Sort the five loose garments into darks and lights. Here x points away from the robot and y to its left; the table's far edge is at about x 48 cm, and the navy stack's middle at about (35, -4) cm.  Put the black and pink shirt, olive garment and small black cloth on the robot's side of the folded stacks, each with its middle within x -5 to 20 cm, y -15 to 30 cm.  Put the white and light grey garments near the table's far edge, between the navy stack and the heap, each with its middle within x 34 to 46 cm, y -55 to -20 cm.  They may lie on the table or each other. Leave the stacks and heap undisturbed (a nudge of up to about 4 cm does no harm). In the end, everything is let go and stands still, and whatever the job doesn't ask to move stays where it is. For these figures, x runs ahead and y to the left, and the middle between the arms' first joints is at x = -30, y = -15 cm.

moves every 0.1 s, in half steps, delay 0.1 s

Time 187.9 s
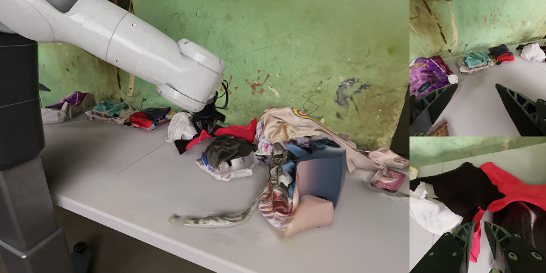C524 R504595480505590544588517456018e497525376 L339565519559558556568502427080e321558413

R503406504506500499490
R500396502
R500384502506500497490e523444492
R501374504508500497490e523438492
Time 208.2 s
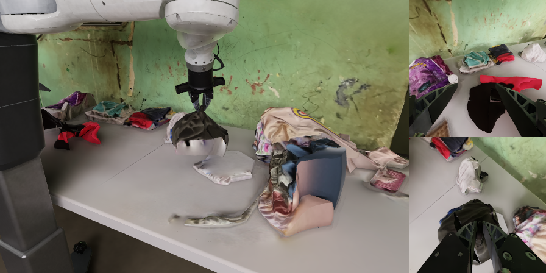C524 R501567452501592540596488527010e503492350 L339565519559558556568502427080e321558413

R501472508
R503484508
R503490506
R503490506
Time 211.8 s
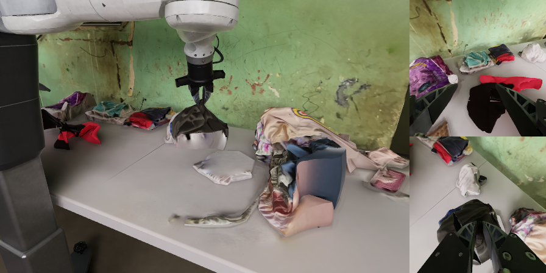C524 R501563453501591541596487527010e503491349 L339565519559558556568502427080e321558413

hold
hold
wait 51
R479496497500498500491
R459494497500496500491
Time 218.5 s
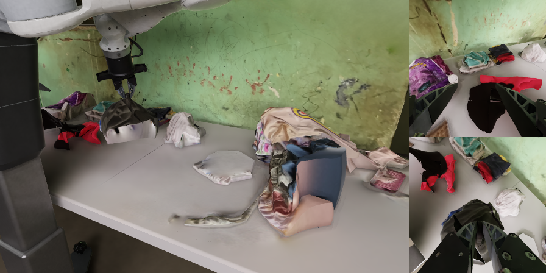C524 R438560461497591541592486538010e501482392 L339565519559558556568502427080e321558413

R393538536
R398556531498494498491
R428586516496494499491
R454606506e463582547
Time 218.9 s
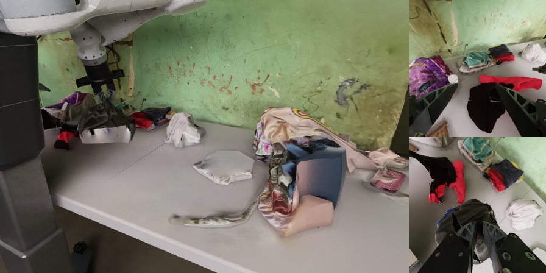C524 R419568470498591542591484539010e489484415 L339565519559558556568502427080e321558413

R477604494e480582524
R484592489
R490572490
R494558491
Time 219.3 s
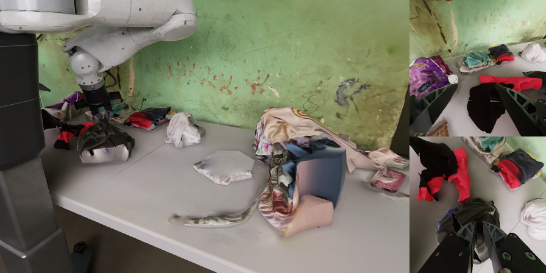C524 R415586471497591542590484540010e484497421 L339565519559558556568502427080e321558413

R499534494498500500531
R497514494498500500531
R497504496500500500522
R499504496
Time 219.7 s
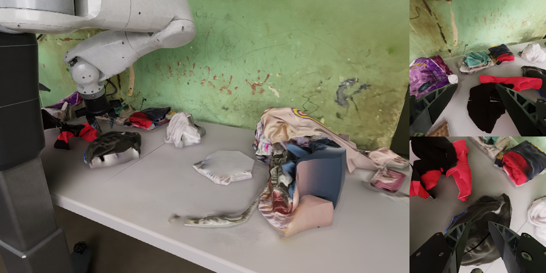C524 R414591471497591541590485540037e483500422 L339565519559558556568502427080e321558413

R499504496
R499504494
R499502496
hold
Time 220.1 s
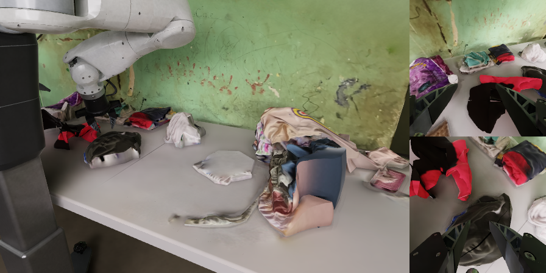C524 R414592471497591541590485540039e483500422 L339565519559558556568502427080e321558413

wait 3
R500480498
R502462498
R506430501
R511410496
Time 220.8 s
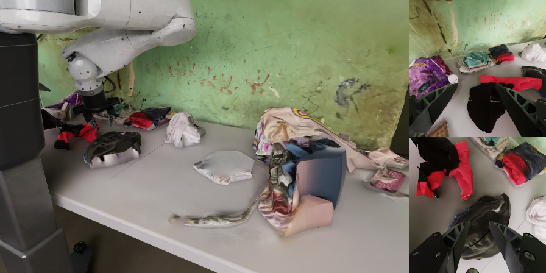C524 R414587469497592540590485540039e484498421 L339565519559558556568502427080e321558413

R533420488
R554440481502498498500
R578474467501496496500
R595496462e567506395
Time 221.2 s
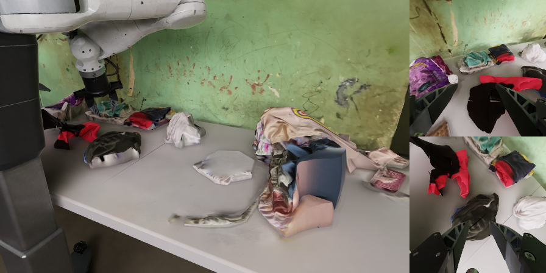C524 R421574464497592540589484543039e491490413 L339565519559558556568502427080e321558413

R605512450499500496500e567516379
R604520446497500496500
R604520446498500498500
R607518447500500498500
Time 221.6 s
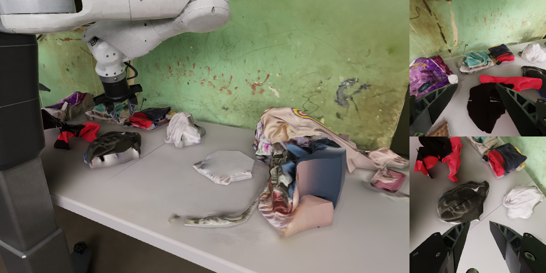C524 R440576455498591541586481547039e503491390 L339565519559558556568502427080e321558413

R609516449501502496500
R607514449499502496500
R607514449499502496500
R609514451501502496500
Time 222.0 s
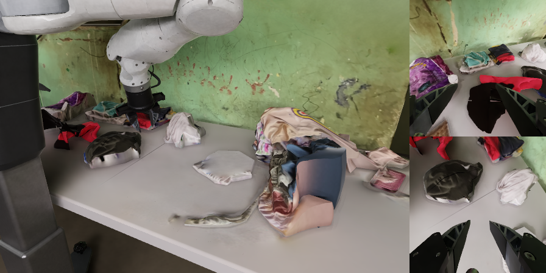C524 R459581444498592540583479551039e505491363 L339565519559558556568502427080e321558413

R609514451501502496500
R610514453501504496500
R609514451501502496500
R609518447501502496500
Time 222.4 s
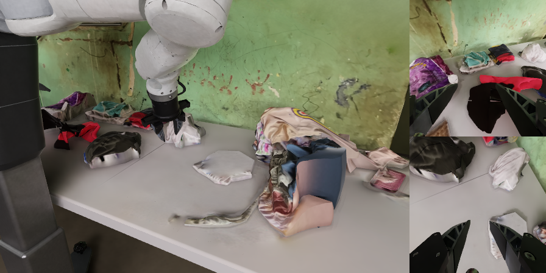C524 R480584434500592540580476555039e499494340 L339565519559558556568502427080e321558413

R600518447499504496500
R591518448497502496500
R569514462
R548510472500502498500
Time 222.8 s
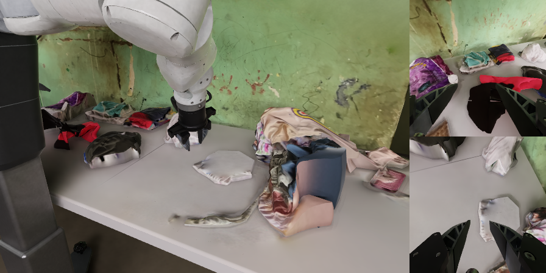C524 R498587425501591540579474556039e492496328 L339565519559558556568502427080e321558413

R524504486
R511502494
R506498499
R504498499
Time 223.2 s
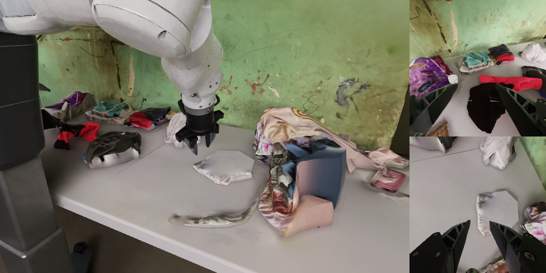C524 R502588422502591540579474555039e491496326 L339565519559558556568502427080e321558413

R504498499
R504500499
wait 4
R505514507
R510528512500498500500
R512550520500494500500
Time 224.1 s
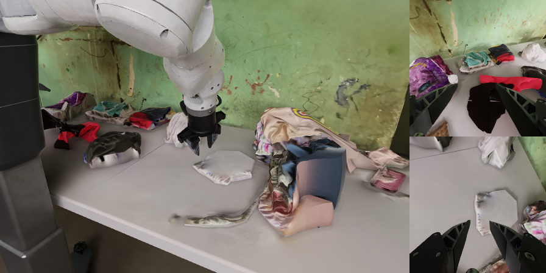C524 R503590423502591541579473555039e492495328 L339565519559558556568502427080e321558413

R515564526500492498500
R512562520498492498500
R505552517498494498500
R502544510
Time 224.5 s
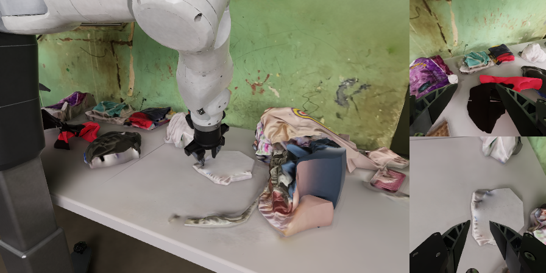C524 R507601428502591542577472557039e498495339 L339565519559558556568502427080e321558413

R497540507
R496538503
R494538501
R496524499498498500461
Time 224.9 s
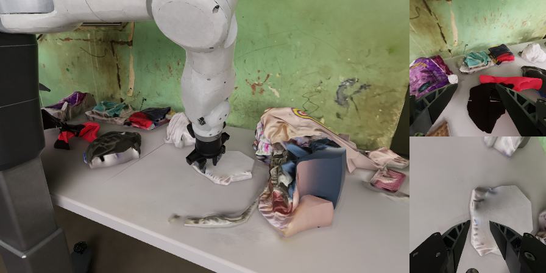C524 R507608429502591542577472558039e502494346 L339565519559558556568502427080e321558413

R496510499498498500460
R498502500498498500476
R498502498498500500491
R498502500500500500491
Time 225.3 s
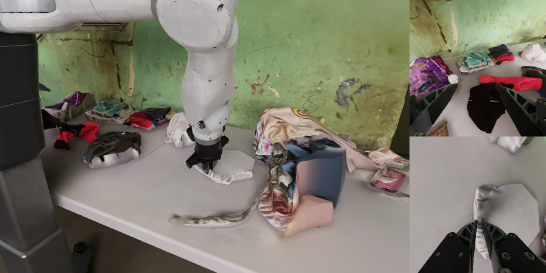C524 R507610429502591541576472559009e503495349 L339565519559558556568502427080e321558413

R498500500500500500491
R496488499
R498476498
R503458508
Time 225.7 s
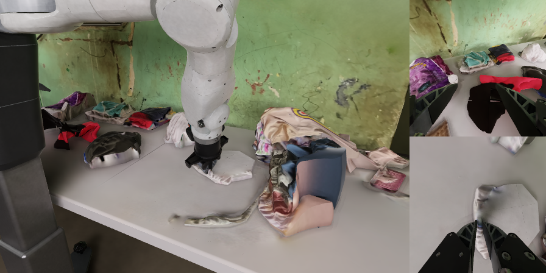C524 R506609429501592540576473559009e502494348 L339565519559558556568502427080e321558413

R507446515
R508424523
R510406525
R513394528
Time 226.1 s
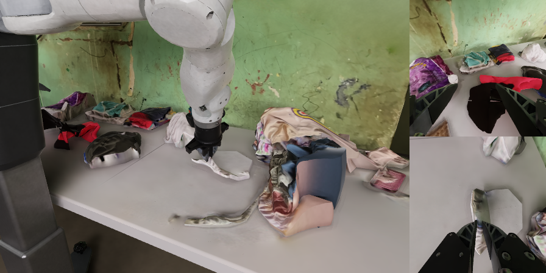C524 R507598431501592539576474560009e500494341 L339565519559558556568502427080e321558413

R513392528
R511392529
R511392529
R511400527
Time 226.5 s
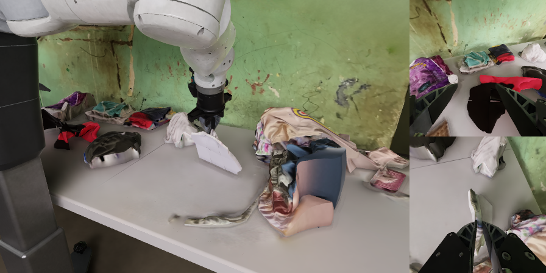C524 R508576435501592539576474559009e497495336 L339565519559558556568502427080e321558413

R508406525
R507428519
R505446517
R504474510
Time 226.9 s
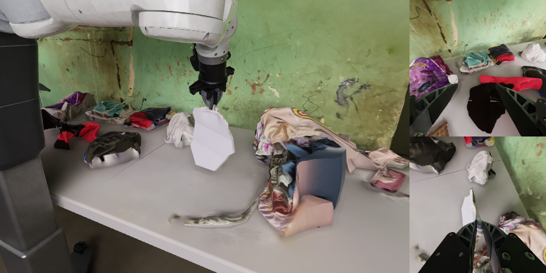C524 R510560439501592540576473559009e497494336 L339565519559558556568502427080e321558413

R503490506
R502496502
R502496502
hold
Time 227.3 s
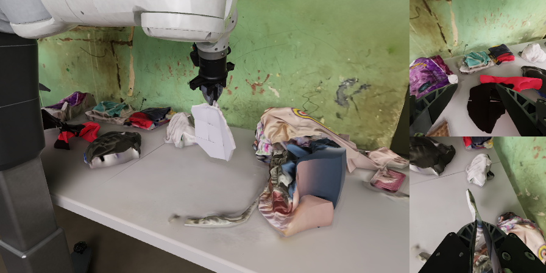C524 R510558440501591540576473559009e498494337 L339565519559558556568502427080e321558413

hold
hold
hold
hold
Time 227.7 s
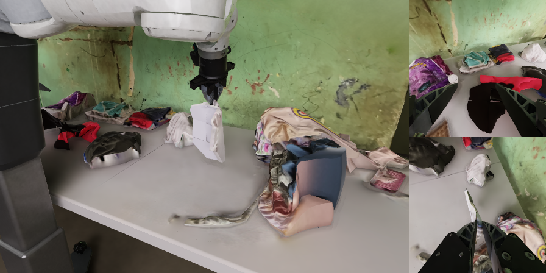C524 R510558440502591541576473559009e498494337 L339565519559558556568502427080e321558413

hold
hold
hold
hold
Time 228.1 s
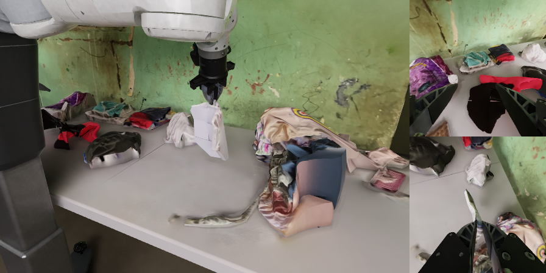C524 R510558440502591541576473559009e498494337 L339565519559558556568502427080e321558413

hold
hold
hold
hold
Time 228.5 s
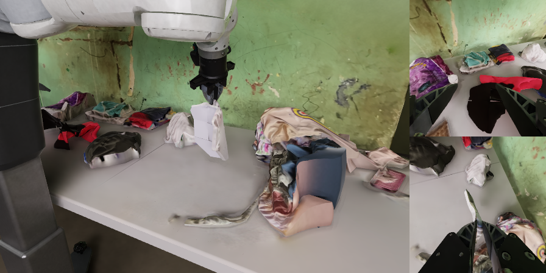C524 R510558440502591541576473559009e498494337 L339565519559558556568502427080e321558413

hold
hold
hold
hold
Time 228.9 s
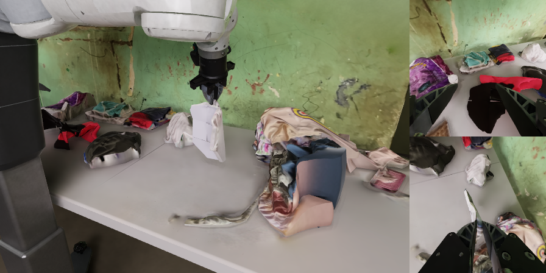C524 R510558440502591541576473559009e498494337 L339565519559558556568502427080e321558413

hold
hold
hold
hold
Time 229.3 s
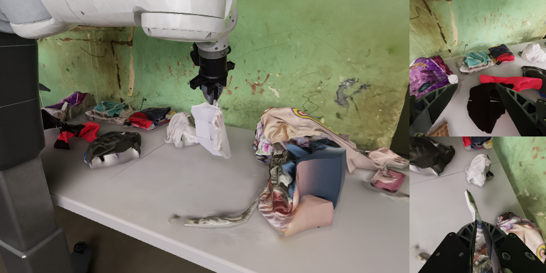C524 R510558440502591541576473559009e498494337 L339565519559558556568502427080e321558413

hold
hold
hold
hold
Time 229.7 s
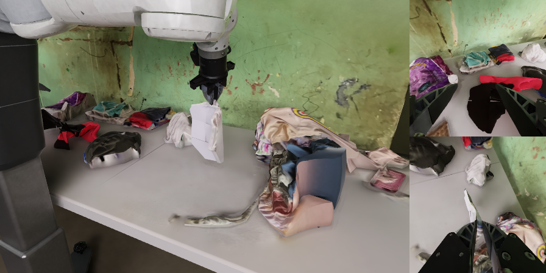C524 R510558440502591541576473559009e498494337 L339565519559558556568502427080e321558413

hold
hold
hold
hold
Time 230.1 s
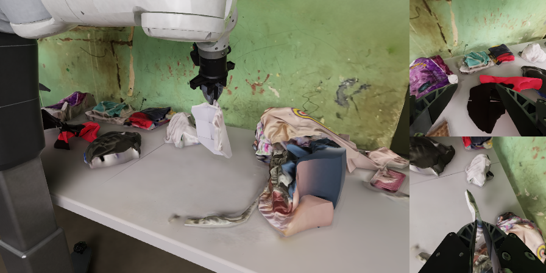C524 R510558440502591541576473559009e498494337 L339565519559558556568502427080e321558413

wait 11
R505500517
R512500534502502500492
R521502563506506499492
R528504582508508497492
R533504598506506497492
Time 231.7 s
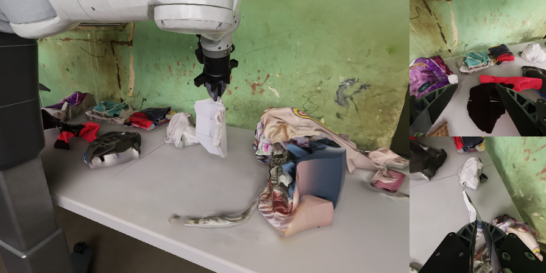C524 R514557450504590544578470554009e501491345 L339565519559558556568502427080e321558413

R532504604506508497492
R533504610507508495492
R530506608508506497492
R531506610508506497492
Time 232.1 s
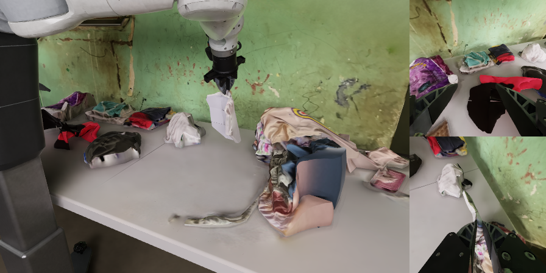C524 R523557471509586549581465546009e505487363 L339565519559558556568502427080e321558413

R531506610508508497492
R529506611508508497492e491516603
R529508611508508497492e483524604
R528516607506508497492
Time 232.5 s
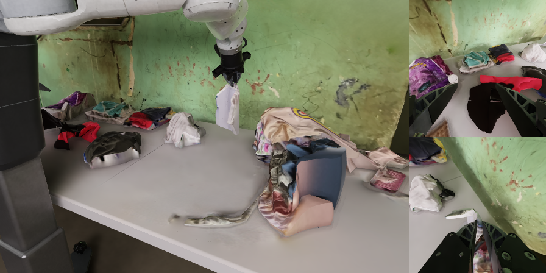C524 R531555494516582555583459537009e504487384 L339565519559558556568502427080e321558413

R526514607506508497492
R514522595506506499492
R501538577506506499492
R482566539500504502492
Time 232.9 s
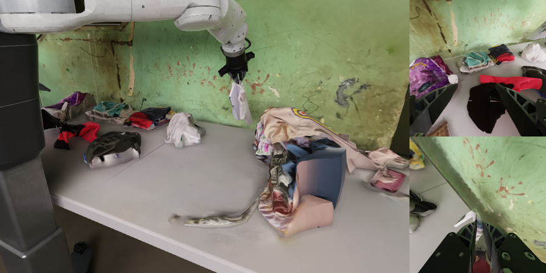C524 R538558513521579558585456529009e498492403 L339565519559558556568502427080e321558413

R468582514
R465588496497498505492
R465586488497500507492
R463582484495500505492
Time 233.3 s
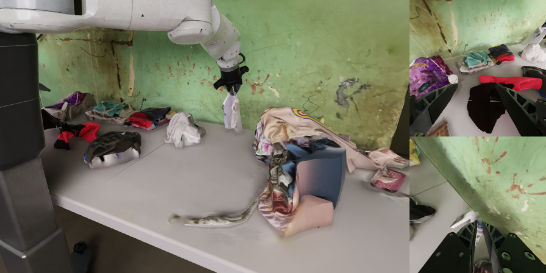C524 R533572517520579558586458528009e494499409 L339565519559558556568502427080e321558413

R458584481495498505492
R457570485497500505492
R461566484497500505492
R461562482497500505492
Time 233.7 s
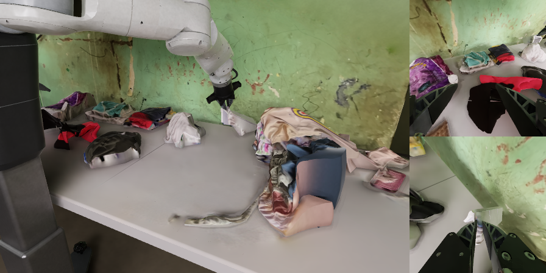C524 R526586514518581556587461529009e494505408 L339565519559558556568502427080e321558413

R457560483497500507492
R455560483495500507492
R459558483495500505492
R457552485
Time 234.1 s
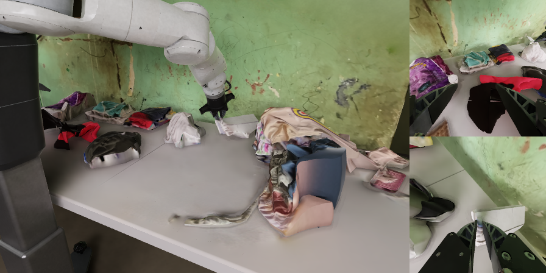C524 R518597511516583554589464529009e493509407 L339565519559558556568502427080e321558413

R463548484497498505492
R478530488497498505527
R491512495500500502527
R498504498500500500519
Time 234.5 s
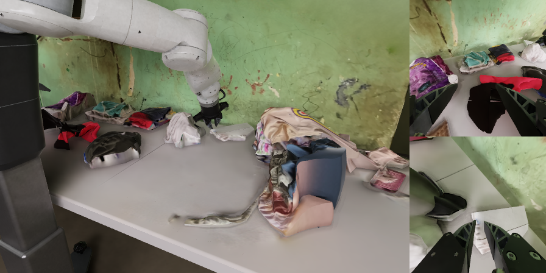C524 R513603509513584553589466531024e492512407 L339565519559558556568502427080e321558413

R496504499
R498504498
R498504498
hold
